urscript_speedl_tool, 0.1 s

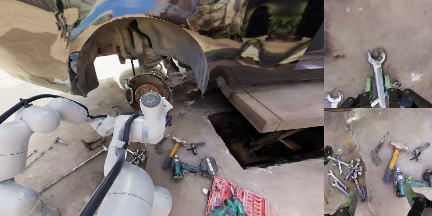R -25 587 591, 3 87 49, 100 -4 -1, 88. L -333 993 779, -2 100 1, 51 0 86, 27. Camera 980, 0 61 79, 100 0 0

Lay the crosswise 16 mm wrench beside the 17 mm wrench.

speedl(in_tool([0.000, 0.000, 0.000, 0.00, 0.00, 0.00]), a=5) # right
rq_move(0) # right
speedl(in_tool([-0.001, -0.001, 0.028, 0.00, 0.00, 0.00]), a=5) # left
rq_move(179) # left
